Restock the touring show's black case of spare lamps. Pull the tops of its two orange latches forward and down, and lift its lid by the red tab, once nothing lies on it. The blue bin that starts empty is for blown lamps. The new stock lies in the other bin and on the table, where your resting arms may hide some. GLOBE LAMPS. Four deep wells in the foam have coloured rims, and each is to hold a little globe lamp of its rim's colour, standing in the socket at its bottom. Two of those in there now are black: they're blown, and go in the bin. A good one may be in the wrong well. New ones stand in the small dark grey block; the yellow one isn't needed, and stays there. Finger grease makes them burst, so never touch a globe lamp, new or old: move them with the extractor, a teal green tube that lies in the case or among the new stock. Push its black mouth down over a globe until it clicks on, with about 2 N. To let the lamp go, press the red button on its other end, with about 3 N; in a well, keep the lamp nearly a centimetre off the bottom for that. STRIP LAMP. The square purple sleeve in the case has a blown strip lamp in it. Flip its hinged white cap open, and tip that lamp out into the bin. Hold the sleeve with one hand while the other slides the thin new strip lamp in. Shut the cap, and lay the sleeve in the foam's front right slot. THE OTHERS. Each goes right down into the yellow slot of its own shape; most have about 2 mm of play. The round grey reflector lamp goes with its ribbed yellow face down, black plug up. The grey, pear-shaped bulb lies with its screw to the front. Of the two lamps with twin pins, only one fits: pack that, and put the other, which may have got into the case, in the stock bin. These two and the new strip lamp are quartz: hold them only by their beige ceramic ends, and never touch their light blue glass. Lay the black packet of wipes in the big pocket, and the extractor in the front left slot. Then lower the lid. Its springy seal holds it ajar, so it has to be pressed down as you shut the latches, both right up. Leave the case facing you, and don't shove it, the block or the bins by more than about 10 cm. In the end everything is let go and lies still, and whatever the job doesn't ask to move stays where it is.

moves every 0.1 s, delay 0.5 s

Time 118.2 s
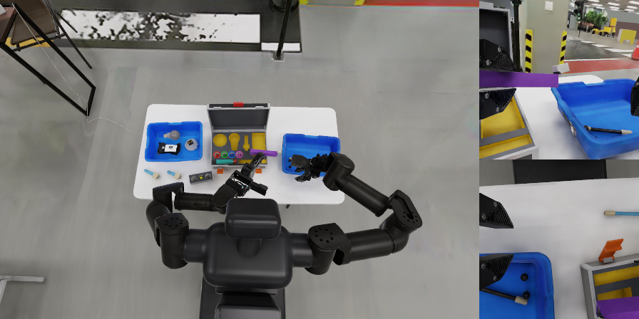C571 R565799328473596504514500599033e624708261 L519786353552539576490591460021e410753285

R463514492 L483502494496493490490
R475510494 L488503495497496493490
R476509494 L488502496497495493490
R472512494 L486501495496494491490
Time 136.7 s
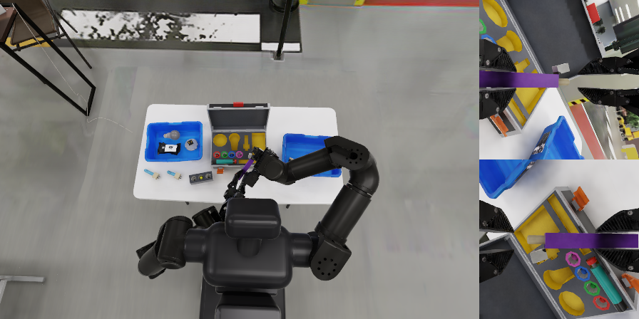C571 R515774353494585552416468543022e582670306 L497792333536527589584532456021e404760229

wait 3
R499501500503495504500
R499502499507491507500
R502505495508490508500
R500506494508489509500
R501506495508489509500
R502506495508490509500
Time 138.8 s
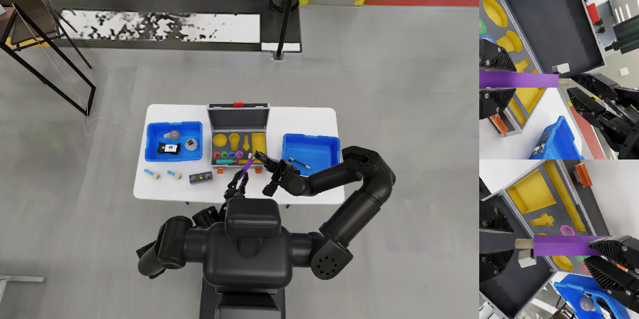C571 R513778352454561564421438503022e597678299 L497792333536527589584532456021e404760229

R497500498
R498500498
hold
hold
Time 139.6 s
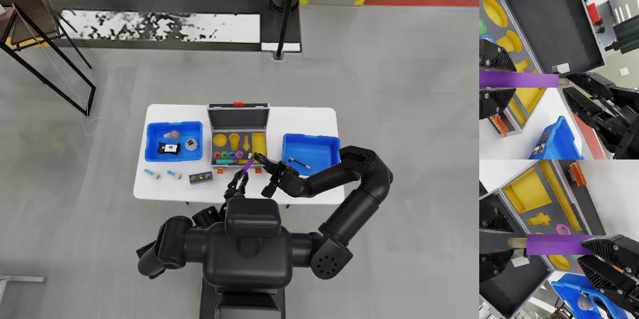C571 R512779350454562564422438503022e596679301 L497792333536527589584532456021e404760229

R499500501501499500486
R500501501501499500486
R502501501500500500489
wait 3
R501500500
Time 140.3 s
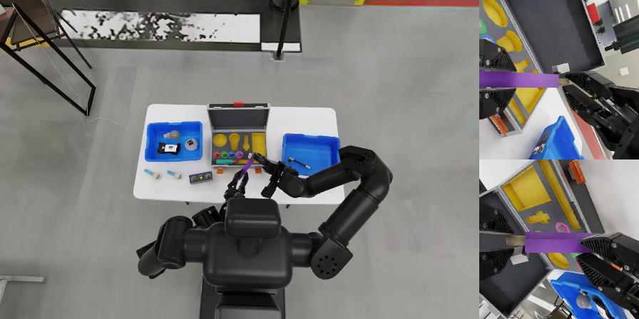C571 R511779350453561564422438502015e596679301 L497792333536527589584532456021e404760229

R500499500
R500498499
R500497499
R498499498
R497501497
R496502496
R496502496
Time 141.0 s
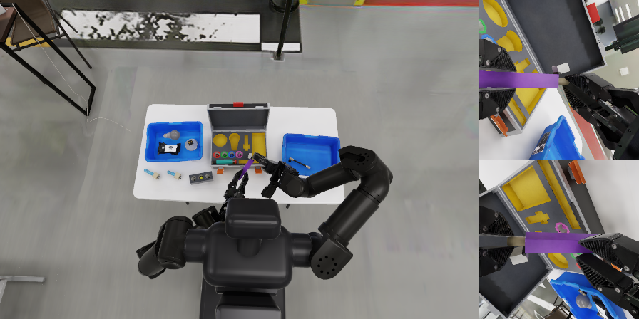C571 R511779350453561564422438502012e596679301 L497792333536527589584532456021e404760229

R496502496
R497501497
R497500497
R498500498
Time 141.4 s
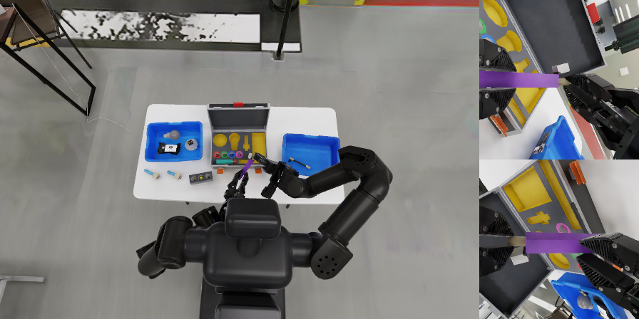C571 R511779350454561564422438502012e596679301 L497792333536527589584532456021e404760229

R498500498
R498500498
R498500498
hold
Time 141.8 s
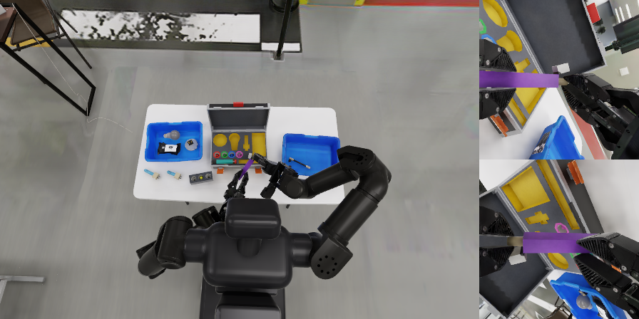C571 R511779349453561564422438502012e595680301 L497792333536527589584532456021e404760229

hold
hold
R499500500500500500514
R500500500500500500509
R500500500500500500506
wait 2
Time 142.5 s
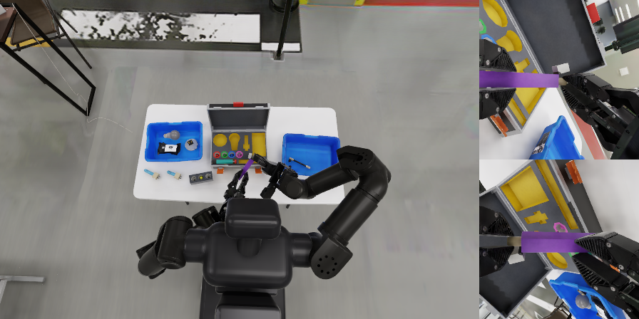C571 R511779349453561564422438502012e595680302 L497792333536527589584532456021e404760229

hold
R508491508
R515483515
R512485516
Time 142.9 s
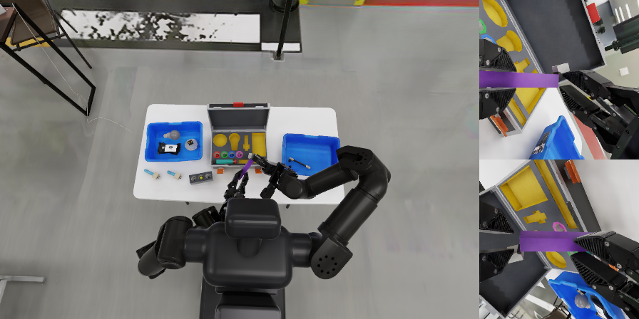C571 R510779349453561564422438502020e595679301 L497792333536527589584532456021e404760229

R505493508
hold
hold
hold
hold
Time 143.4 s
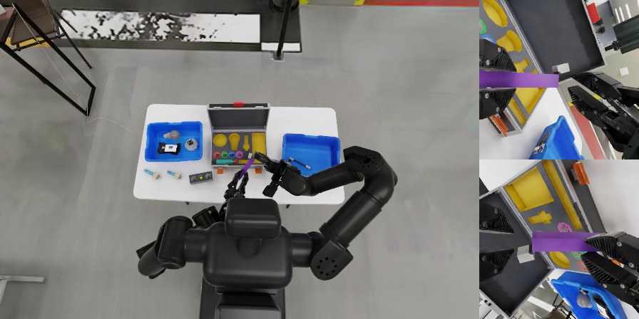C571 R513776351453562563422438502020e598676298 L497792333536527589584532456021e404760229

R500502502496505496510
R499503503491510492510
R491500502490510491517
R490499503490510491512
R491500504491510491517
R492499505491510491512
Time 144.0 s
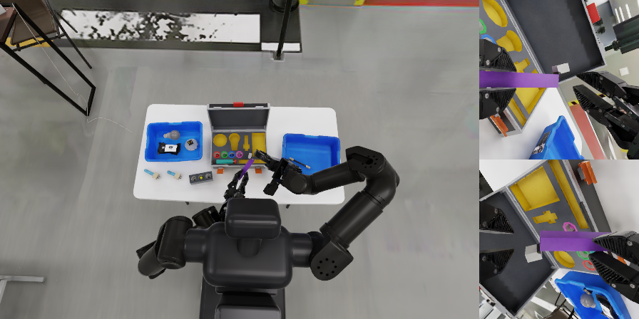C571 R514776352455563564421439504021e598675298 L497792333536527589584532456021e404760229

R491503502491510492516
R489504501492510492512
R492509494495505496508
R495510491
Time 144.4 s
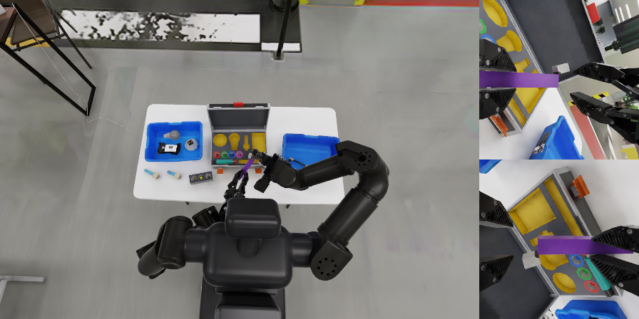C571 R514777353475577558416453526038e590673303 L497792333536527589584532456021e404760229

R507508491
R513503495
R511501497
R508502497
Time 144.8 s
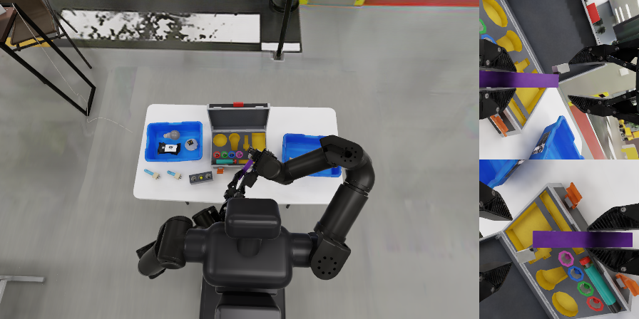C571 R512779353493586551416468543054e580673308 L497792333536527589584532456021e404760229

R508503495
R510504495
R505502497
R502502497
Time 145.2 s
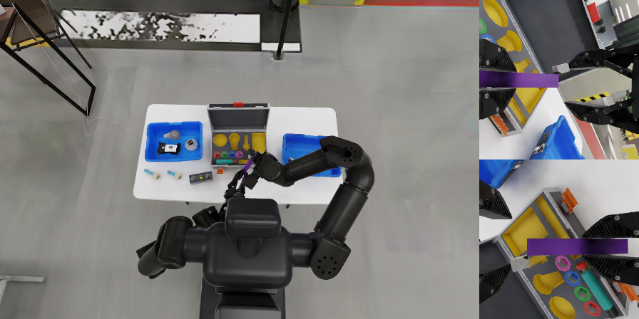C571 R514781351493586550416468544056e581674308 L497792333536527589584532456021e404760229

R501503496
R502505494
R502507493
R501506494
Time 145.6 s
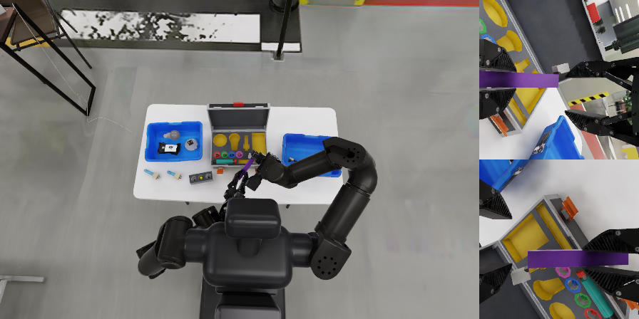C571 R517782349493586550416468543056e583674307 L497792333536527589584532456021e404760229

R500504496
R499501498
R499501498
hold
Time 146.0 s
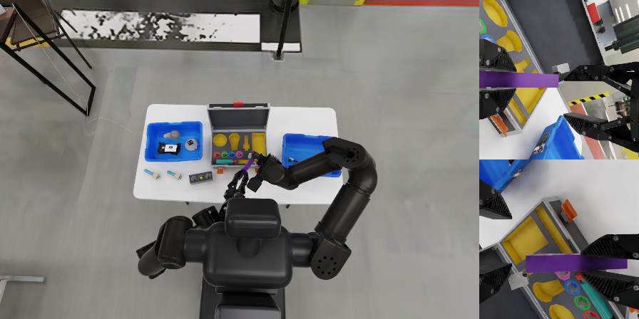C571 R518783348493586550416468543056e583674307 L497792333536527589584532456021e404760229

hold
hold
hold
R503493506
R505486512501500499500
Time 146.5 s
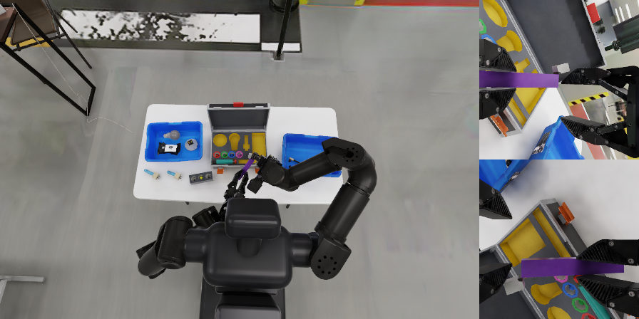C571 R518784347493586550416468543056e583675307 L497792333536527589584532456021e404760229

R497482519
R484485518
R478489514
R480494509
R485505498
R487511491
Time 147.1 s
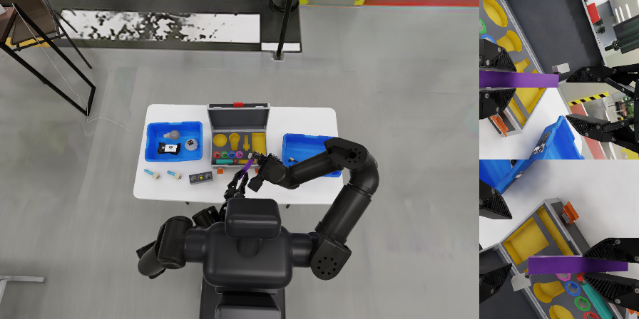C571 R518782349493586550415469543056e583673306 L497792333536527589584532456021e404760229

R494511489
R499506492
R505501498
R508500500
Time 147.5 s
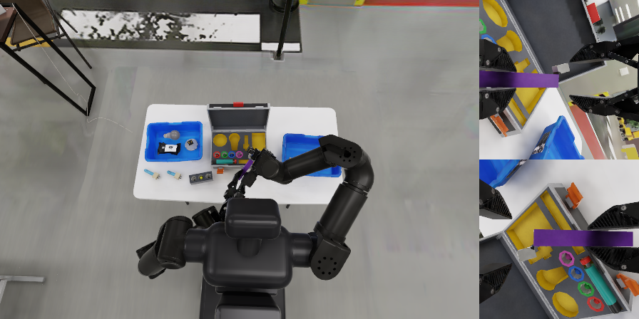C571 R511779353494586551415468543056e579672308 L497792333536527589584532456021e404760229

R508498502
R509497502
R509498501
R509498501
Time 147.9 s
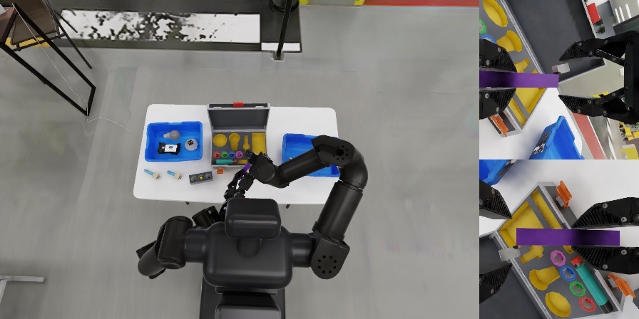C571 R509782350494586551415468543056e576675310 L497792333536527589584532456021e404760229

R509499499
R510500498
R509502497
R509503496
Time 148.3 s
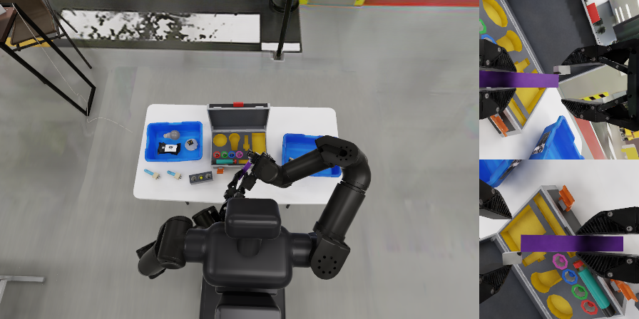C571 R512781350493586551415468543056e578674309 L497792333536527589584532456021e404760229

R508504495
R507505494
R506505494
R505506493
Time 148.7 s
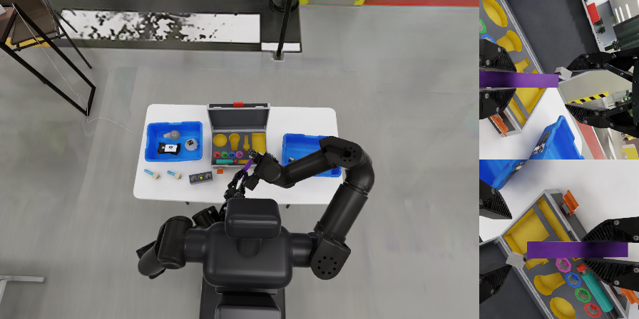C571 R515781350493586551415468543057e580673308 L497792333536527589584532456021e404760229

R503507493
R501507493
R500504495
R499502496
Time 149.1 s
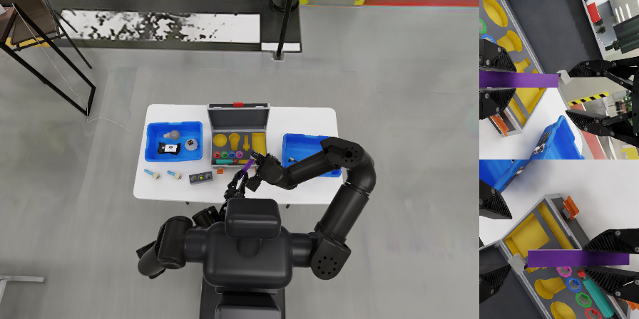C571 R517782349493585552415468543057e582674307 L497792333536527589584532456021e404760229

R499502497
R499502497
R499502497
R499502497
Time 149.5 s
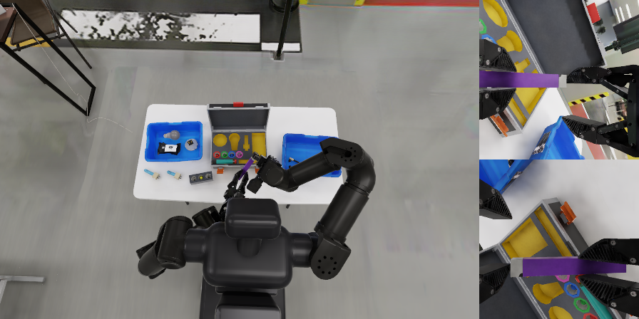C571 R518784348494586551416468543057e582674308 L497792333536527589584532456021e404760229

R499502497
R499501497
R507492506499501501500
R514483516499502502500
R519477524501504503500
R518484524502510507495 L502503505496506504490
R516494517501515511495 L504506510491512507490
R514499514500517512492 L504502515491514508490
R514500513500516512494 L505502515491514508490
